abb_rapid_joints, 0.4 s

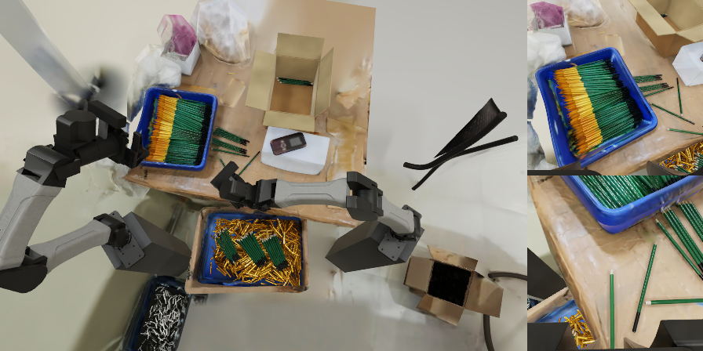R joints 30 138 114 -28 22 24, 136 90 43, 46 51 -73, 75 -66 1, 25. L joints 25 55 70 -56 4 3, 212 354 265, 63 -40 -66, -54 -84 0, 73. Camera -164 3 1000, 36 -1 -93, -2 -100 1
T_ROB_R: MoveAbsJ [30.2,137.8,113.6,-27.7,21.9,24.3], vmax, fine, tool0;
T_ROB_R: g_MoveTo 25.1;
T_ROB_L: MoveAbsJ [24.9,55.4,69.8,-56.2,3.8,3.3], vmax, fine, tool0;
T_ROB_L: g_MoveTo 73.4;

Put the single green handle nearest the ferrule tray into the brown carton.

T_ROB_R: MoveAbsJ [28.9,143.4,117.7,-25.5,21.1,23.2], vmax, fine, tool0;
T_ROB_R: g_MoveTo 25.0;
T_ROB_L: g_MoveTo 73.8;
